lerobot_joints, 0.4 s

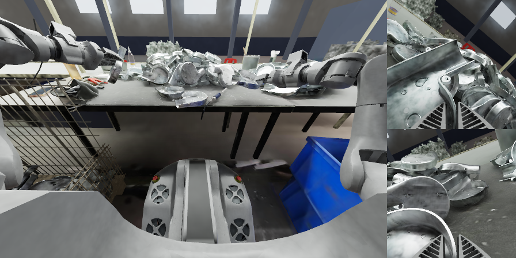R joints -54 -36 19 -106 85 -72 -27, 455 -334 105, 92 25 -31, 13 -92 -37, 14. L joints 53 49 -23 -98 -123 63 47, 419 385 202, 93 -28 -23, -8 -78 62, 11. Base. Camera -240 24 277, 81 0 -59, 0 -100 1
{"right_j1.pos": -54.5, "right_j2.pos": -36.5, "right_j3.pos": 18.9, "right_j4.pos": -106.0, "right_j5.pos": 85.0, "right_j6.pos": -72.4, "right_j7.pos": -27.1, "right_grip.pos": 12, "left_j1.pos": 53.0, "left_j2.pos": 49.0, "left_j3.pos": -23.0, "left_j4.pos": -97.9, "left_j5.pos": -122.6, "left_j6.pos": 62.5, "left_j7.pos": 46.5, "left_grip.pos": 10, "forward.pos": 0.0, "left.pos": 0.0, "turn_left.pos": 0.0}

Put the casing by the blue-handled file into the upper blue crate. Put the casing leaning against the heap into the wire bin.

{"right_j1.pos": -71.2, "right_j2.pos": -46.1, "right_j3.pos": 33.5, "right_j4.pos": -107.4, "right_j5.pos": 86.1, "right_j6.pos": -68.3, "right_j7.pos": -13.3, "right_grip.pos": 0, "left_j1.pos": 78.5, "left_j2.pos": 52.3, "left_j3.pos": -44.8, "left_j4.pos": -112.2, "left_j5.pos": -135.3, "left_j6.pos": 61.2, "left_j7.pos": 53.3, "left_grip.pos": 0, "forward.pos": -0.2, "left.pos": 0.0, "turn_left.pos": 0.0}
